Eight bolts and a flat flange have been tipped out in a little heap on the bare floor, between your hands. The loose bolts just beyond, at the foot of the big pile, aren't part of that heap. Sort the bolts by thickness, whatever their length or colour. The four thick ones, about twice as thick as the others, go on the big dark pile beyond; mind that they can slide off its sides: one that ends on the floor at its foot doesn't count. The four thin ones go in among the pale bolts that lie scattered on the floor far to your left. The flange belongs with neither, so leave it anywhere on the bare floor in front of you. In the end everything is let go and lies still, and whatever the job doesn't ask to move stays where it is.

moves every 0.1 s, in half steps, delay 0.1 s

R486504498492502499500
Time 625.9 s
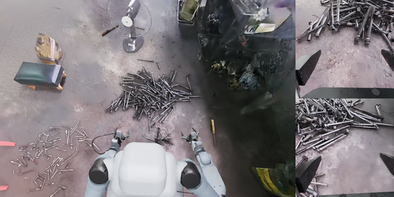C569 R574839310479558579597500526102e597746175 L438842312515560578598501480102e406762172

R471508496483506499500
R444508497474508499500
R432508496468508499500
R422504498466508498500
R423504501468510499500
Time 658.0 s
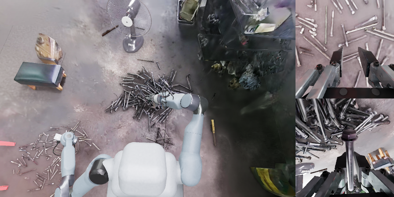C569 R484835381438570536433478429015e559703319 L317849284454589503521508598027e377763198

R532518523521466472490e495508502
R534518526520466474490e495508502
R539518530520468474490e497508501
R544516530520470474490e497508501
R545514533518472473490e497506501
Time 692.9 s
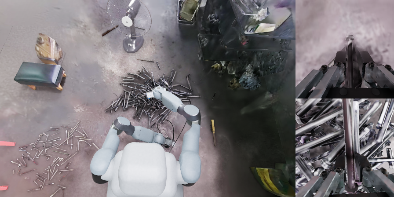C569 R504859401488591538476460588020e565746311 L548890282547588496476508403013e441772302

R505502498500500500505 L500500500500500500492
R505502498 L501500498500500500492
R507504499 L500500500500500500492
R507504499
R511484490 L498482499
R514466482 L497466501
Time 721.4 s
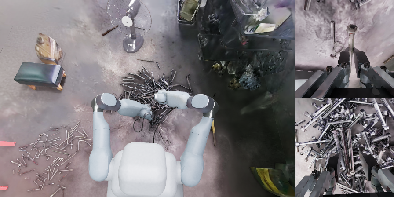C569 R518832384498591541511541409035e572700315 L516848319540590482582474551008e426714325

L497498497
hold
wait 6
L490502502500498500492e498496499
L463506510498490504492e487486499
L423510521495476511492e476472496
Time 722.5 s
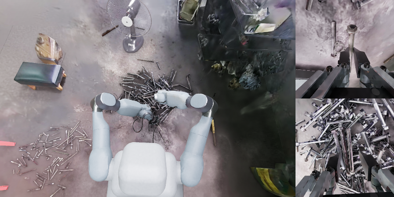C569 R518832384498591541511541409035e570698315 L515848319540590482582474552008e425713325

L383514532493462516492e464460493
L351514539494452519492e455448489
L321512539492442523492e446440483
L299506534493434525492e442436477
L283500527495428526492e439434471
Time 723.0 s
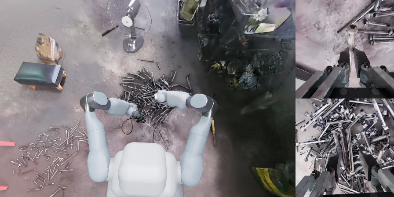C569 R518832384498591541511541409035e570698315 L486850326533594489559488580008e416702322

L274492512494424528492e439434464
L275488495494422528492e439438460
L287482478495424526492e442444459
L306480460496428524492e447452457
L332480450497436523492e454458460
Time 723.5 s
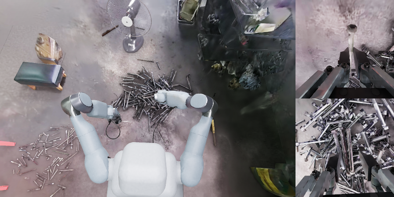C569 R518832384498591541511541409035e570698315 L427848327512599501489501599008e399686313

L366482447496448518492e463468466
L402484455496462514492e473476473
L441490470499476508492e483486484
L477496488500490504492e494494493
L495498498
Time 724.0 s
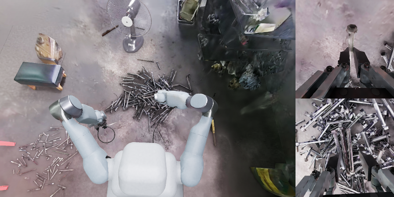C569 R518832384498591541511541409035e570698315 L402845317500600500454500589008e392680306

hold
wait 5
L499502502501498498492e498502499
L497506501502490496492e493506497
L492512503502478495492e483512495
L484518506504466491492e475518491
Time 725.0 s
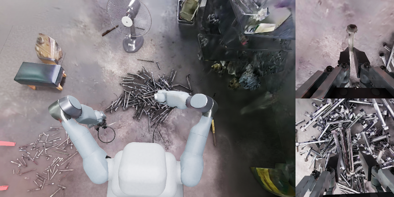C569 R518832384498591541511541409035e570698315 L402845317502600501449500586008e390681305

L477522512507456490492e468522488
L463526514510448491492e463528484
L452530516512442492492e459532480
L432532516514436493492e456534476
L412532516515430496492e453536473
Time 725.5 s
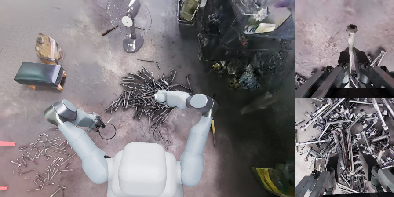C569 R518832384498591541511541409035e570698315 L396850320508599510420500560008e383686302

L387530509516426498492e453536468
L367530500518424504492e453536464
L345528484517422510492e453536462
L334524464516422514492e457536459
L325516445514424517492e459534458
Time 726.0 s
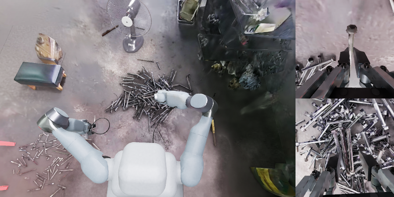C569 R518832384498591541511541409035e570698315 L364857322491595529401495488008e370695293

L323510424513428519492e462530457
L331504408512432523492e466528459
L343500396509438524492e469526460
L363494394506446522492e475522463
L381490397504454521492e480518467
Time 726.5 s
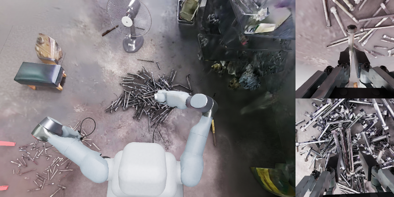C569 R518832384498591541511541409035e570698315 L324859301458588523429484432008e361702283

L406488411503462519492e483514473
L433488429501472513492e487510479
L458492457501484507492e492504488
L479496482500494504492e498502495
L490498498
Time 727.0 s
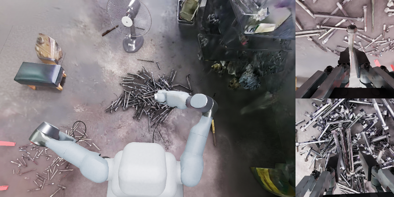C569 R518832384498591541511541409035e570698315 L307857284444582512451478416008e358705277

L496498500
L496498500
L496498498
L496498498
L496498498
L496498498
L496498498
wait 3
R498504495499500502500e503502499
R489516480497504507500e504508500
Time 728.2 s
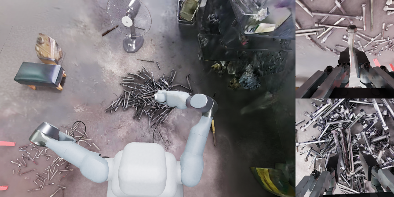C569 R518832384498591541511541409035e570698315 L306856284443582511451478416008e358705277

R479534458493510516500e512518499
R472550435488516521500e516530498
R469560416484522526500e521538496
R462564402483528530500e524544495
R465566395483536530500e527548494
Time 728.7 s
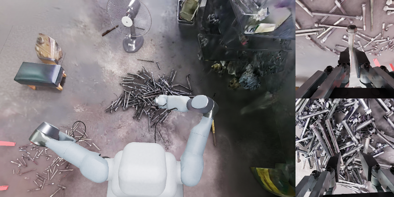C569 R511842370487593535491534406035e573704314 L306856284443582511451478416008e358705277

R473566388479542528500e528552491
R484566382478548525500e529554489
R500562380479552519500e531554485
R514560369475552511500e530554482
R527556365473554506500e530554481
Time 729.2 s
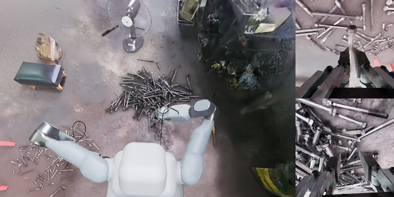C569 R507856346480594528451515414035e579715312 L306856284443582511451478416008e358705277

R536552363472552499500e529550480
R543544362472548494500e525546478
R544534364474544491500e522540479
R544524375477538488500e520534480
R537516392479528488500e516528483
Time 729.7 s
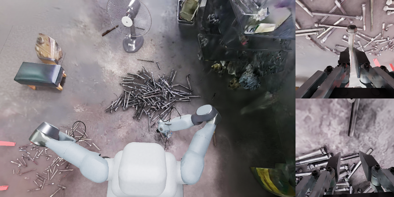C569 R519868310494599510416500446035e586727307 L306856284443582511451478416008e358705277

R527510418484520493500e515520487
R516504453491512496500e508512491
R508502482496506498500e504506495
R502502495
hold
